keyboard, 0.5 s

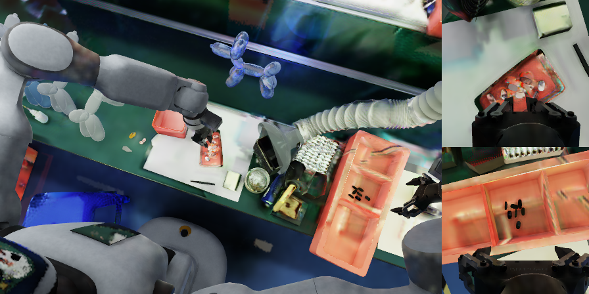R 543 816 124, -8 99 7, 63 0 77, 100. L -46 930 337, 14 98 -10, -56 0 -83, 21. Camera 966, 0 94 33, 100 0 0

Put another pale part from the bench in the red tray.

R> z2 L> r28 z7
